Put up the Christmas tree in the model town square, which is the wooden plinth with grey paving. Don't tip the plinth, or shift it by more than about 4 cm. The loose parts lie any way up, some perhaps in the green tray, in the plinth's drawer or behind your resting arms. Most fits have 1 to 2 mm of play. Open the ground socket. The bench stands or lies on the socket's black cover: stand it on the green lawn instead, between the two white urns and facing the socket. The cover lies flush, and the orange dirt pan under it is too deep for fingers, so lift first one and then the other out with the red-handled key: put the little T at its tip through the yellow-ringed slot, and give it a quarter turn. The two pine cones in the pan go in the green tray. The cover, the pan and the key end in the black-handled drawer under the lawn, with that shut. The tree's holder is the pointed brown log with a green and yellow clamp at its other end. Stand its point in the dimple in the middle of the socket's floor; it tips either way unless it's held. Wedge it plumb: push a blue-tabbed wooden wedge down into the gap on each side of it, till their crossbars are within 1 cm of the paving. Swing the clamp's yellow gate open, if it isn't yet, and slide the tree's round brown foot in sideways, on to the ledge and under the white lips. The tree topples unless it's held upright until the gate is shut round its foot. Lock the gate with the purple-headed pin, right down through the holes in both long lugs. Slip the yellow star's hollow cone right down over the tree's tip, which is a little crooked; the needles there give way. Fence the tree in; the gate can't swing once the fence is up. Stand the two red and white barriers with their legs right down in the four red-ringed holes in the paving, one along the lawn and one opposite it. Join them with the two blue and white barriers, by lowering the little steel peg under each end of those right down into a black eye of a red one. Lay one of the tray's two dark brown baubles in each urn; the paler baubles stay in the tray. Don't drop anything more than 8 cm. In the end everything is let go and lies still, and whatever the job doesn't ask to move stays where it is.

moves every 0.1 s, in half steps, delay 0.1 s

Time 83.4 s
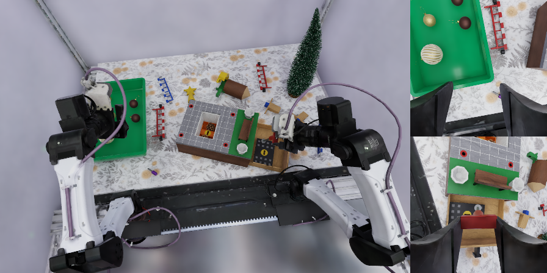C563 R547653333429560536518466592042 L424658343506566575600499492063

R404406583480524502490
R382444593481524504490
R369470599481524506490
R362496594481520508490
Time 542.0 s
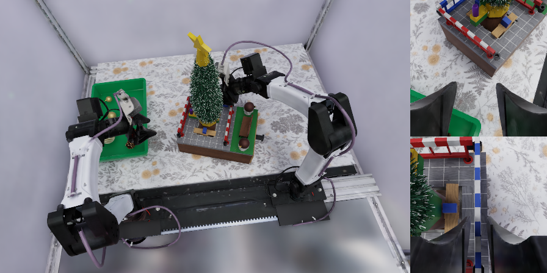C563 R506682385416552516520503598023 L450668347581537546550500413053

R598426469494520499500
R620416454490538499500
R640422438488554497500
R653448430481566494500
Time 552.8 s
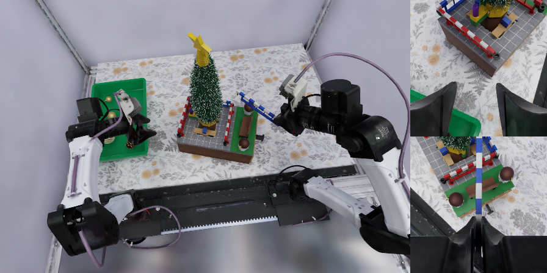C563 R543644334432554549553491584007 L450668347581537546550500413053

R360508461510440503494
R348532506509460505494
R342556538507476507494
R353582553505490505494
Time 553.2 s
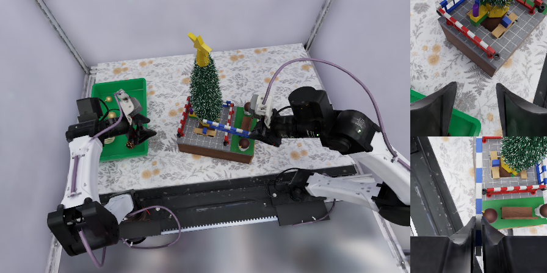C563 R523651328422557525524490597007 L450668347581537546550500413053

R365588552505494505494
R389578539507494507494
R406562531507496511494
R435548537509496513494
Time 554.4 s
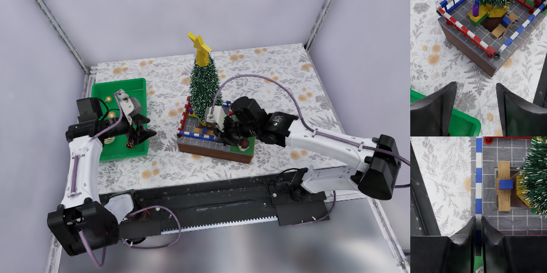C563 R504679340424563520519492598007 L450668347581537546550500413053

R495500505
R495500507
R495500507
R495502505
R497502506
R500504504
hold
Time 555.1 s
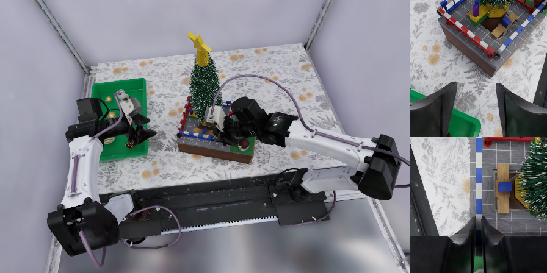C563 R503679340424561520519491598007 L450668347581537546550500413053

hold
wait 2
R500504498
R500508498498500498494
R500510498
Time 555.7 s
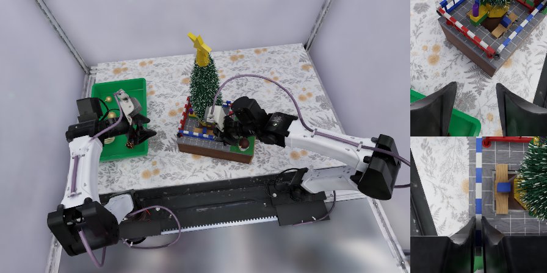C563 R503679341424561520519491598007 L450668347581537546550500413053

R500510498496498498494
R500506498
hold
hold
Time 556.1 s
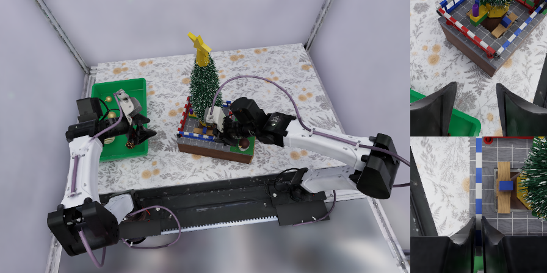C563 R503680341424562519518492598007 L450668347581537546550500413053

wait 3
R500502500
R500504500500502498494
R500508502
R500510502498502496494
R500512504
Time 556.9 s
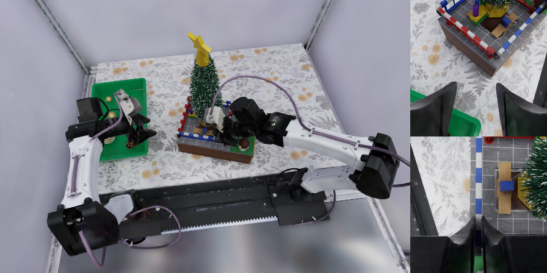C563 R503681340424563518518493598007 L450668347581537546550500413053

R500512504
R500508502
R500506502
R500506502
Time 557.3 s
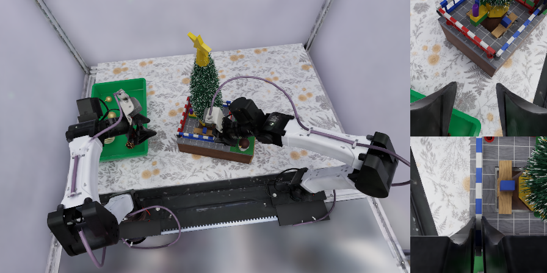C563 R503682341425564518518493598007 L450668347581537546550500413053

R500506502
R500506502
R500506502
R500504502
R500504502
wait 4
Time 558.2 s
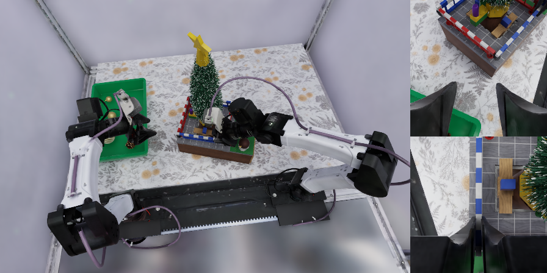C563 R503683341426564518518493598007 L450668347581537546550500413053

hold
R500500502
R502502502
R502506502
R502506502
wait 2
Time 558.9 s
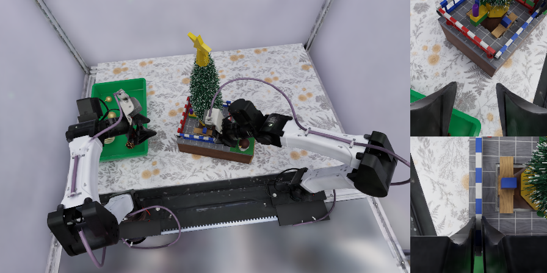C563 R503684341426564518518493598007 L450668347581537546550500413053

hold
hold
R500496500
R502494500
R502494500
R502494500
R502494500
R502494500
R502494500
R502494500
R502494500
R502494500
R502494500
R502494500
R502494500
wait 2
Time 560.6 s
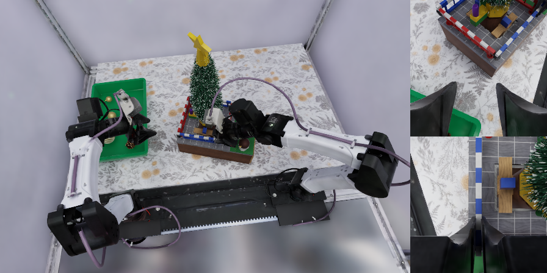C563 R504683341425564519518493598007 L450668347581537546550500413053

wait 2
R502502498
R502502498
R504500496
R506502497
R507502495
R507502495500500500494
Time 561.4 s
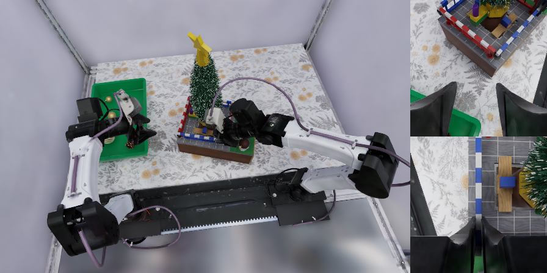C563 R504683341425564519519493598007 L450668347581537546550500413053

R505504495
R504508496
R504510496
R504512496
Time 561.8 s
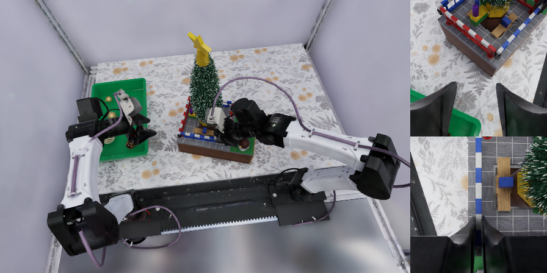C563 R504682341425563519519492598007 L450668347581537546550500413053

R504512496
R504512496
R502510496
R500506496
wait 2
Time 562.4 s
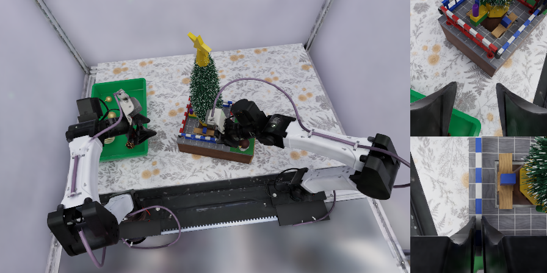C563 R505683340425564519519493598007 L450668347581537546550500413053

hold
R498500500502500502517
R498500500502500502517
R498498500502500502516
R496494502
R496494504
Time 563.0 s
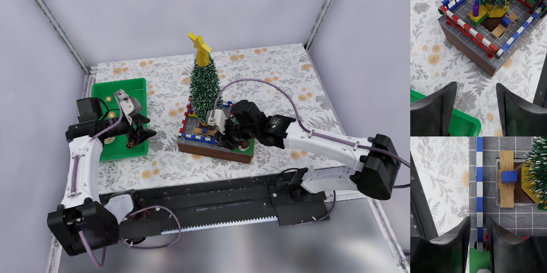C563 R505684340426564519519493598023 L450668347581537546550500413053

R498496504
R498496502
hold
hold
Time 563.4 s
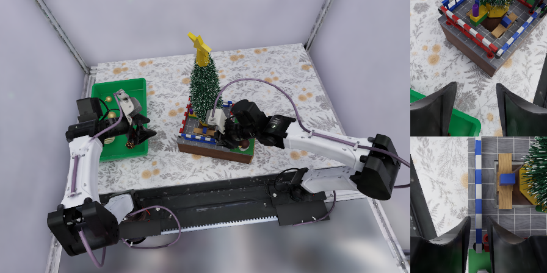C563 R505684341425563520519492598023 L450668347581537546550500413053

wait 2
R512492497498500498500
R523484493
R540464487
R554450482497500494500
R585436496495514493500
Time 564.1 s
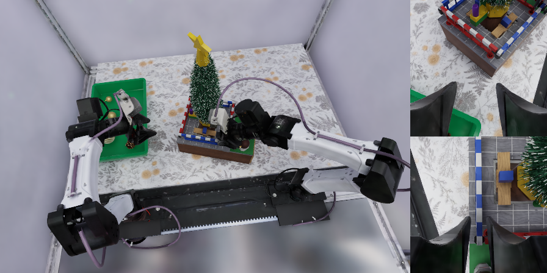C563 R509680340425562521521491597023 L450668347581537546550500413053

R606424506493526495500
R634438528489548495500
R648456540483562494500
R654474546479572493500
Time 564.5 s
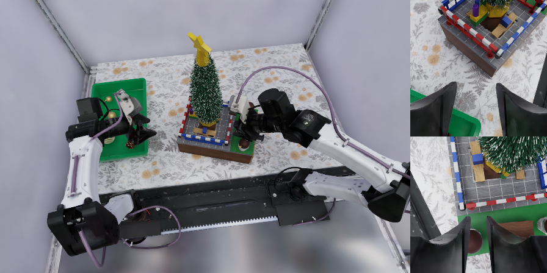C563 R526666345429559538540490591023 L450668347581537546550500413053

R655484549477578493500
R654482544476580495500
R654476542480580500500
R645472537482576502500
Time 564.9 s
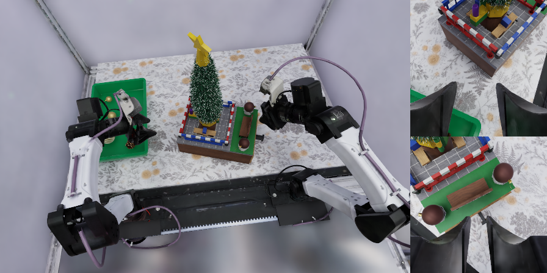C563 R550662356451563560575495566023 L450668347581537546550500413053

R633474534482570502500
R600480526486554502500
R576484523488542503500
R541496511488524503500
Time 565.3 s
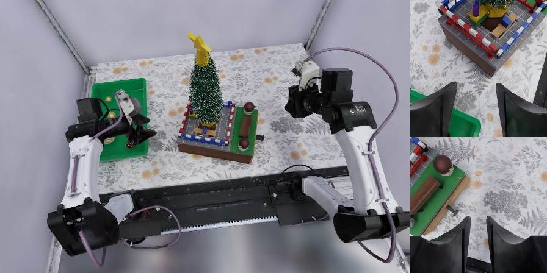C563 R569657362473564572592497538023 L450668347581537546550500413053

R520500502490514503500
R506498497492506503500
R503498494494504503500
R502498496494502503500
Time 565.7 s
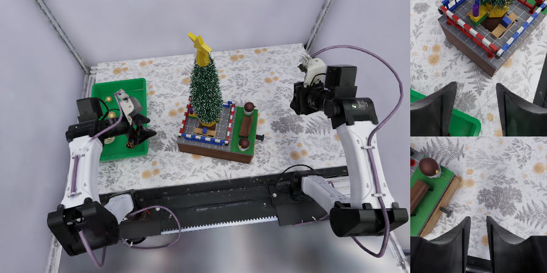C563 R571658363476565572594498534023 L450668347581537546550500413053

R502498496494502503500
R500498498494502501500
R496502498
R496504498
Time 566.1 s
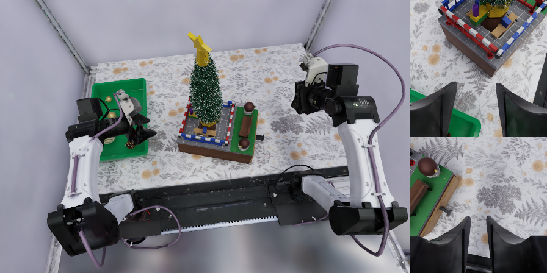C563 R572657363477567571595499532023 L450668347581537546550500413053

R498502498
hold
hold
hold
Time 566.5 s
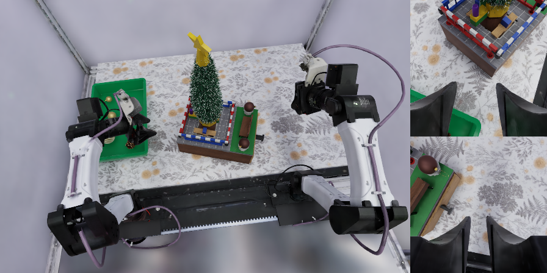C563 R572658362477568570595500532023 L450668347581537546550500413053

hold
hold
hold
hold
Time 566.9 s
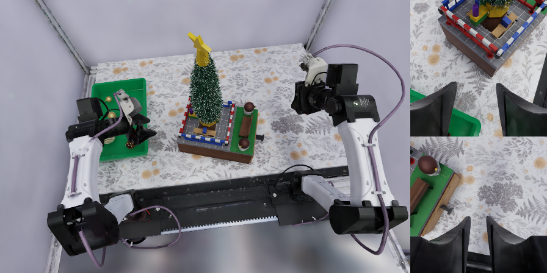C563 R572657362477568570595500532023 L450668347581537546550500413053

hold
hold
hold
hold
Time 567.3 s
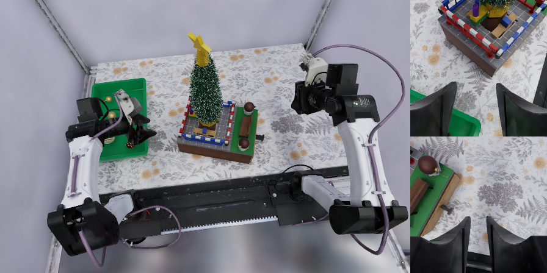C563 R572657362477568570595500532023 L450668347581537546550500413053

hold
hold
hold
hold
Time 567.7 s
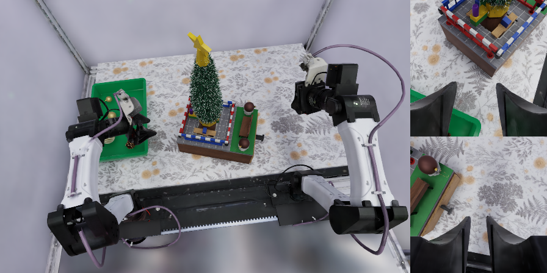C563 R572657362477568570595500532023 L450668347581537546550500413053

done
